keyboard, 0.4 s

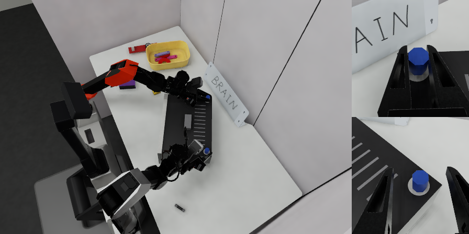R 114 985 419, 71 35 61, 65 0 -76, 50. L 148 1012 696, 94 33 -8, -8 0 -100, 17. Camera 1157, 0 86 51, 100 0 0

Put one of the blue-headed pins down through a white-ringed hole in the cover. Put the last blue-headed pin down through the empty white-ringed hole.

L> w2 q1 z33
